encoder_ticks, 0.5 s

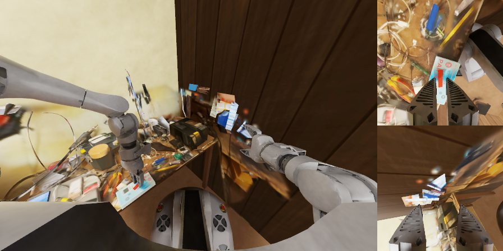R joints -126 10 9 -167 97 -12 -55, 187 -253 257, 94 0 -35, -35 1 -94, 119. L joints -39 56 147 -116 -134 58 31, 88 283 44, -9 5 -99, -49 -87 0, 32. Base. Camera -235 25 573, 87 0 -50, 0 -100 0
610,2166,2153,145,3153,1917,1418,119,1600,2683,3723,730,525,2703,2404,32,0,0,2048

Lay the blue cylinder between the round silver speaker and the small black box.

610,2166,2153,145,3153,1917,1418,119,1558,2672,3732,732,498,2723,2400,33,0,0,2048
